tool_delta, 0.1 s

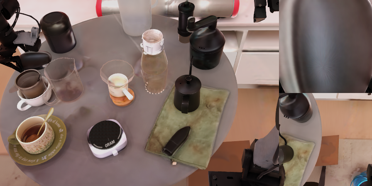R 276 380 510, 1 89 46, 100 2 -5, 98. L -464 626 696, 15 99 -3, -7 -1 -100, 90. Camera 684, -7 77 63, 100 9 0

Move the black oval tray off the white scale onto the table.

R500500500 L492500514498502504478
